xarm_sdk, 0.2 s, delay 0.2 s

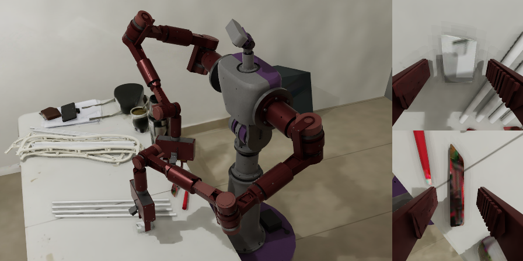R 329 -58 79, 9 12 -99, 79 -61 0, 44. L 542 109 33, 0 0 -100, -5 -100 0, 66. Base. Head -20 54. Camera 915 1260 1279, -38 -73 -56, -89 46 0
right.set_servo_cartesian([328.6, -58.2, 79.4, -179.8, -8.3, 52.1])
right.set_gripper_position(407)
left.set_servo_cartesian([542.1, 109.4, 33.0, 179.7, 0.2, -3.1])
left.set_gripper_position(608)
base.move(0.0, 0.0, 0.0)
head.move(-19.5, 54.0)

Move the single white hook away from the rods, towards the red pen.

right.set_servo_cartesian([328.6, -58.2, 79.4, -179.8, -8.2, 52.1])
right.set_gripper_position(409)
left.set_servo_cartesian([541.7, 110.0, 18.9, 179.7, 0.2, -3.2])
left.set_gripper_position(552)
head.move(-19.5, 53.9)
